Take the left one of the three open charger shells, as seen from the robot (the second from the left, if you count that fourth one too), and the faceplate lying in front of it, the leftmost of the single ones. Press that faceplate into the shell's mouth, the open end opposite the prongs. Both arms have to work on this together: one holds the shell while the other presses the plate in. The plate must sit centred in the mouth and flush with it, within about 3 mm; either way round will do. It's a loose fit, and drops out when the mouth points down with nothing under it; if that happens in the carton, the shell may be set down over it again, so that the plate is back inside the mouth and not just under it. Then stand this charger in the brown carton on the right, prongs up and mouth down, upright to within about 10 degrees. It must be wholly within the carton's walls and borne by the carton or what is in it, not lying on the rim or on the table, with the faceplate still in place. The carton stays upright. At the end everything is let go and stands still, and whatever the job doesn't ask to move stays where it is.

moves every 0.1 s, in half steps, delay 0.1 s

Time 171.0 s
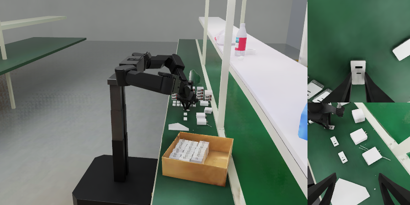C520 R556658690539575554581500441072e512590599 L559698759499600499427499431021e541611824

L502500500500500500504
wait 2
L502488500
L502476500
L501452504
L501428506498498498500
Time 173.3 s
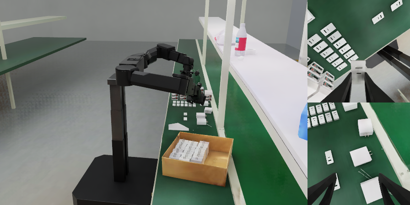C520 R575669712527575560590502457072e532598620 L556651777483596478442472423021e513591846

R549506533500496498500e524524537 L511442504480486499500
R552508539502492498500e524528543 L503440493473486506500
R549508533 L506448501480488501500
R546510536502498498500 L508446501478486501500
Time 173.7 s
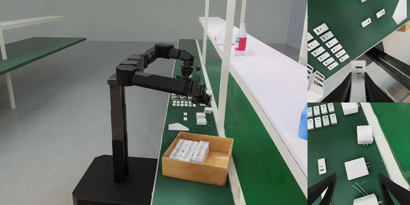C520 R582673720524575561593501462072e538602629 L556643776480591464449459424021e509591848

R550512539502494498500 L503438493471482506500
R547510532 L508448501480486501500
R541516534500500498500 L506444501478486501500
R541522532502498500500 L501440494473484506500
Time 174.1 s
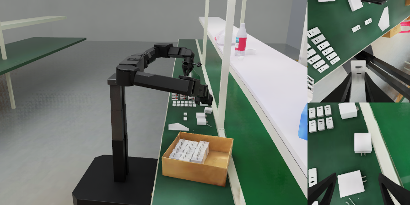C520 R588676728521575562594501467072e542605639 L557635774479584450458446427021e506591849

R534522527 L507448503482486499500
R526524523500502498500 L504454501484488498500
R523522517 L500454500480490503500
R521522519500500500500e506528527 L496464501480492505500
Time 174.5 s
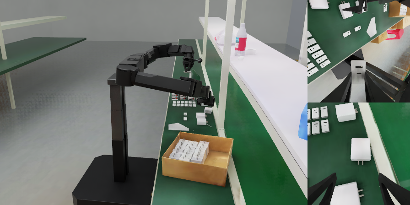C520 R593680734521575563595500468072e544609647 L558627772482576438466436431021e505594850

R513522518e503526524 L500464502484492500500
R516512514 L498462498488494498500
R517504508 L496474499490496501500
R513502508 L495478497492500501500
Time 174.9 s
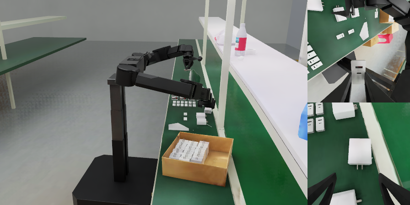C520 R595686737520575563595501469072e545614652 L559623772484570430472429435021e504603851

R507506509 L497476492492500499500
R506510511 L497476494492498499500
R508510511 L495476495490498501500
R507506507 L493480497492500501500
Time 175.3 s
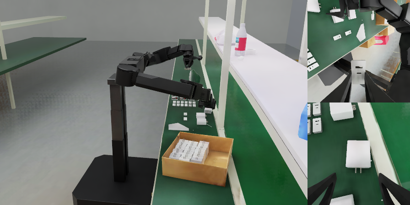C520 R596687738520575563595501469072e545615654 L559621772485567427474426438021e504607851

R506500501 L493484497
R504498499 L494486499
R504498499 L494486499
R504498499 L494488499
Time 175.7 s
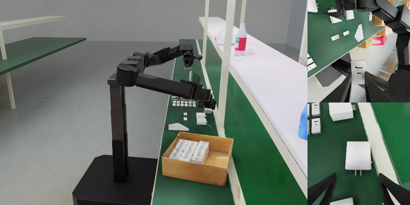C520 R596688739520575563595501469072e545616655 L559620771485565426475425439021e505609851

L494488499
L496490499
L496494499
L496494499
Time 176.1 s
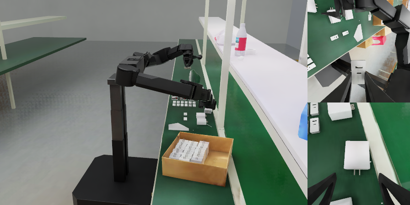C520 R597688739520575563595501469072e545616655 L559619771485565425475424440021e505609851

L498496500
hold
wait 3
R504512512 L498498500502500500490
R505526523
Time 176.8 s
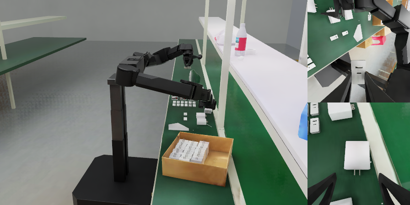C520 R597688739520575563595500469072e545616656 L559619771484565425475424440021e505609851

R504532528
R505528523
R512520510
R512518502
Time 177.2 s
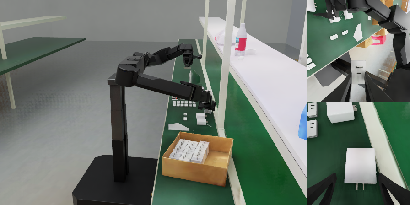C520 R597693745520574565595501469072e545620662 L558619771484565425475424440021e505609851

R508514499 Le504510497
R504512499 Le504512497
R502508498e498510498 L501500496
R499504496e499508494 L501502496
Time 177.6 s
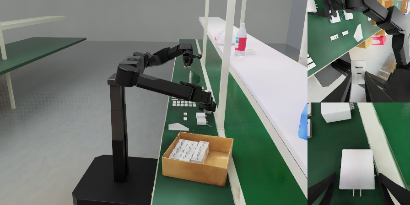C520 R599695746521575563595500469072e545621665 L558618771485565425474424440021e505610851

R500498500502502502460
R503492495500502500460
R503492495500502500460
R501492496500500500460
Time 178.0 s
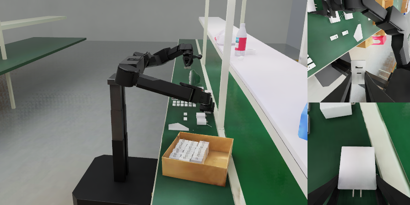C520 R598697746520575563595500469053e545623665 L558619771484565426474424440021e505610851

R501494496500500500460
R502494498502502500460
R502480498
R498468498
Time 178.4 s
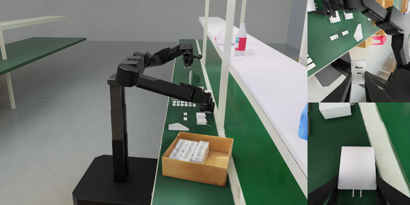C520 R598697746520575563595501468053e545622664 L559618771484565426474425440021e505610851

R497444492504500497490
R498424488509500495490
R482420484519500491490
R467426483525502488490
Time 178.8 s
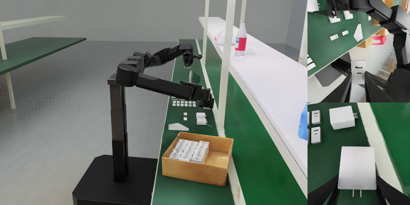C520 R597687746522571567595501468053e545619659 L559618771484565426474425440021e505611851

R464456487515498494490e486506433
R458456492517496493490e483514438
R455444496531500491490
R450466489523498495490 Le504510497
